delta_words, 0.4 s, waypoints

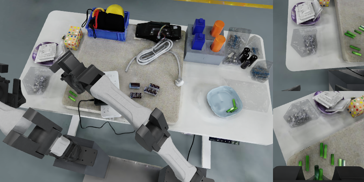R -234 762 371, -49 77 40, 62 -1 78, 13. L -456 700 290, 14 83 55, 97 -1 -23, 73. Camera 873, 0 91 42, 100 0 0

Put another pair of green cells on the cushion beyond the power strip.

R left 20 down 39 away 5 cw 1 close 13 L down 1 near 1 tipaway 0
